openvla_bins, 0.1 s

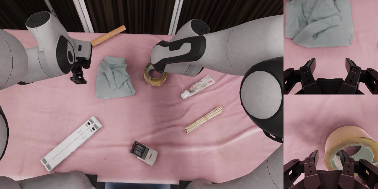R 88 -141 921, -30 22 93, -43 84 -33, 46. L -243 -87 833, 12 36 93, -1 93 -36, 63. Camera 853, 1 -36 -93

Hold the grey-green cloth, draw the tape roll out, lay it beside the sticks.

128 127 127 128 128 128 138 129 128 128 128 129 127 210
